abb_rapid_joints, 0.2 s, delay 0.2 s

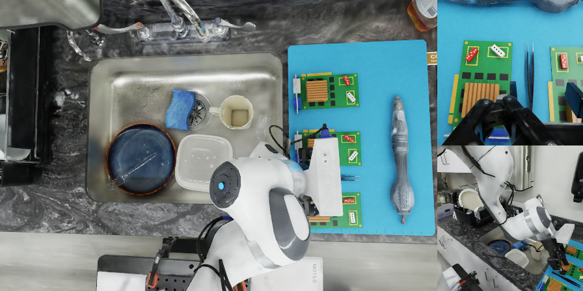R joints 1 6 -32 -140 -63 150 -68, 430 -323 75, 2 -58 -82, -100 -5 1, 58. Camera 444 -185 865, 8 13 -99, 2 -99 -13
MoveAbsJ [1.2,6.4,-31.6,-139.8,-63.4,150.3,-68.4], vmax, fine, tool0;
g_MoveTo 58.2;

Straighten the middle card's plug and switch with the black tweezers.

MoveAbsJ [0.1,11.0,-31.8,-137.9,-63.1,153.2,-66.4], vmax, fine, tool0;
g_MoveTo 21.1;
